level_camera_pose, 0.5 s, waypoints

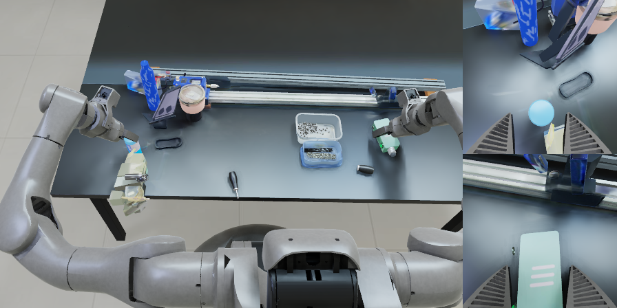R 522 1132 810, -7 91 40, 99 0 16, 77. L -326 1032 731, 14 90 40, 94 1 -34, 67. Camera 1161, 0 84 54, 100 0 0
R631783452493591540599500516077 L418758433514590540594501466067

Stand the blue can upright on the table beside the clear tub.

R627774441484592536591499542051 L418758433514590540594501466068
